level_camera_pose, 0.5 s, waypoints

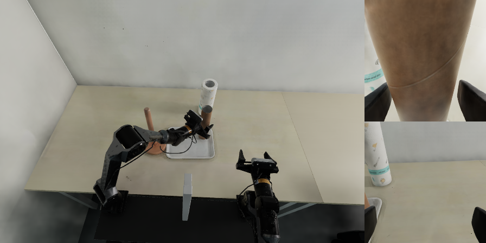R 308 755 349, 8 25 97, 100 3 -9, 100. L 122 809 555, 71 34 61, 65 1 -76, 69. Camera 952, 0 82 57, 100 0 0
R577689337508525597600503491100 L530702389571534561565501424069

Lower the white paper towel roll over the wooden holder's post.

R576687341504525597600503495100 L522700381571535561565501424084
